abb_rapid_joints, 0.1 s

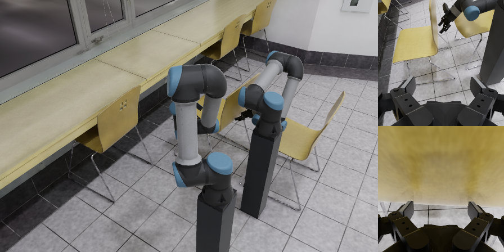R joints -269 -9 132 -218 -37 -83, 334 -614 -220, 80 -5 -60, -6 -100 -1, 85. L joints -227 -75 142 -197 -118 49, 338 -37 122, 4 -73 -69, -95 18 -24, 85. Camera -466 1230 1249, 44 -65 -62, -83 -56 0
T_ROB_R: MoveAbsJ [-269.2,-8.9,132.3,-218.3,-37.3,-83.4], vmax, fine, tool0;
T_ROB_R: g_MoveTo 84.9;
T_ROB_L: MoveAbsJ [-227.0,-74.9,142.4,-196.8,-117.6,49.1], vmax, fine, tool0;
T_ROB_L: g_MoveTo 84.8;

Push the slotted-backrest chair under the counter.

T_ROB_R: MoveAbsJ [-265.0,-8.9,129.5,-221.0,-37.9,-76.8], vmax, fine, tool0;
T_ROB_R: g_MoveTo 85.0;
T_ROB_L: g_MoveTo 85.0;
